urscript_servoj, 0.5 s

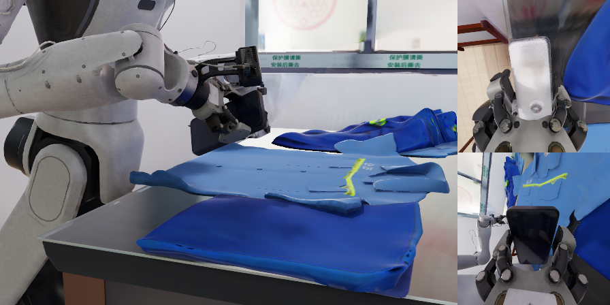R joints -92 -57 84 -120 -8 4 56, 362 -91 175, 40 82 -41, 32 -55 -78, 85. L joints 109 -72 -129 -106 63 54 -62, 162 648 46, 4 55 -83, 100 -9 -1, 78. Camera 668 -966 279, -35 92 -18, 94 35 0
servoj([-1.6009, -0.9901, 1.4677, -2.0913, -0.1350, 0.0693, 0.9730]) # right
rq_move(75) # right
servoj([1.9052, -1.2570, -2.2513, -1.8436, 1.0918, 0.9472, -1.0848]) # left
rq_move(91) # left

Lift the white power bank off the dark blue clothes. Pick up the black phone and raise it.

servoj([-1.3406, -1.3503, 1.2933, -1.7026, 0.0836, -0.1189, 1.0017]) # right
rq_move(161) # right
servoj([1.8050, -1.3660, -2.2849, -1.7651, 1.1738, 0.8375, -1.0271]) # left
rq_move(176) # left
